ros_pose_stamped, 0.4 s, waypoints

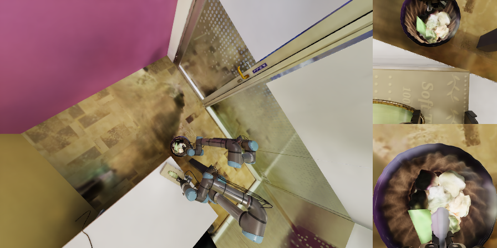R 391 313 434, 0 0 -100, -99 16 0, 9. L 277 565 786, 0 0 -100, -95 -30 0, 53. Camera 806 511 1909, -12 -28 -95, -60 -75 29
right_pose: {position: {x: 0.3907, y: 0.3132, z: 0.4340}, orientation: {x: 0.647, y: -0.763, z: 0.002, w: 0.001}}
right_gripper: {position: 0.0087}
left_pose: {position: {x: 0.2771, y: 0.5653, z: 0.7860}, orientation: {x: -0.806, y: 0.593, z: 0.001, w: 0.000}}
left_gripper: {position: 0.0529}

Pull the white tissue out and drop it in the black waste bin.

right_pose: {position: {x: 0.3943, y: 0.3067, z: 0.4001}, orientation: {x: 0.647, y: -0.763, z: 0.001, w: 0.001}}
right_gripper: {position: 0.0004}
left_pose: {position: {x: 0.2767, y: 0.5647, z: 0.7860}, orientation: {x: -0.806, y: 0.593, z: 0.002, w: 0.000}}
left_gripper: {position: 0.0719}
